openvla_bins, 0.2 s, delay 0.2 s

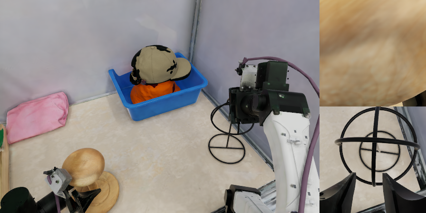R 243 29 673, -6 -1 100, 100 -6 6, 39. L -219 241 672, 67 -44 60, 74 48 -47, 61. Camera 736, -1 -71 -70

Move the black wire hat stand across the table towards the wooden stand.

128 128 129 127 128 128 86 128 128 127 128 129 128 0
